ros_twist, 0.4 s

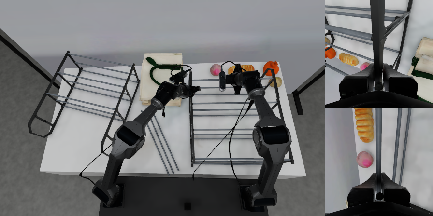R 542 -266 186, 50 3 -87, -87 -1 -50, 7. L 474 -58 178, 35 -45 -82, 1 88 -48, 13. Camera 18 7 1084, 38 8 -92, 2 -100 -8

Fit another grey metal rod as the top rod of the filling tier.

right_twist: {linear: {x: -0.001, y: 0.004, z: 0.004}, angular: {x: 0.01, y: -0.01, z: -0.01}}
right_gripper: {position: 0.000}
left_twist: {linear: {x: -0.003, y: -0.007, z: 0.002}, angular: {x: -0.02, y: 0.01, z: 0.00}}
left_gripper: {position: 0.000}
